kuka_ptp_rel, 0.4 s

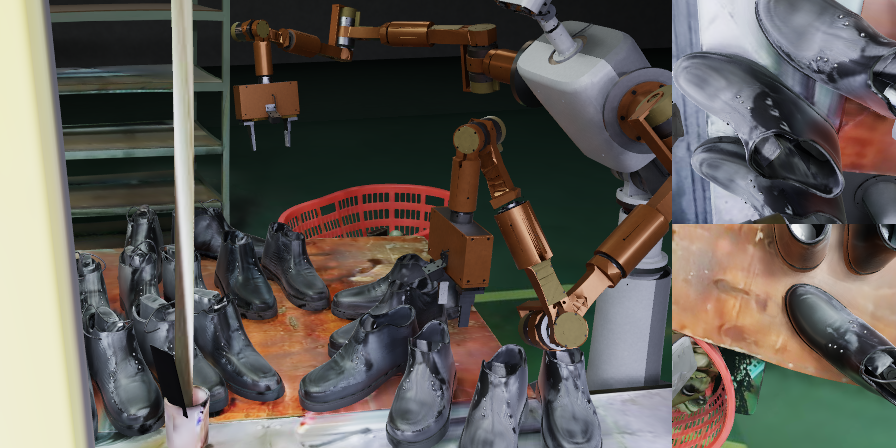R joints 32 27 26 -77 92 103 -70, 575 -444 309, -3 17 -98, 98 21 1, 84. L joints 0 64 -81 -110 -49 147 -49, 440 461 243, 5 0 -100, 0 -100 0, 84. Camera 955 1687 847, -24 -91 -33, -97 25 0

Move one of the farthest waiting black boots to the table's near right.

R: PTP_REL {A1 0.12, A2 -0.21, A3 0.01, A4 0.32, A5 0.08, A6 0.21, A7 -0.62}
L: PTP_REL {A1 -0.18, A2 0.04, A3 0.36, A4 -0.11, A5 0.23, A6 -0.33, A7 -0.52}
